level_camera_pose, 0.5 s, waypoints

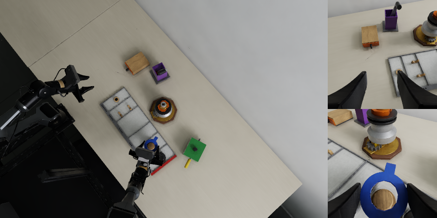R -60 1296 81, 27 57 77, 94 0 -33, 66. L -338 1160 356, 66 67 34, 45 1 -89, 45. Camera 1387, 0 98 20, 100 0 0
R485824270527557577594500467066 L416790339566567534545501411045

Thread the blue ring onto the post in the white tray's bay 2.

R485829269528555578594500466060 L416790339566567534545501411046
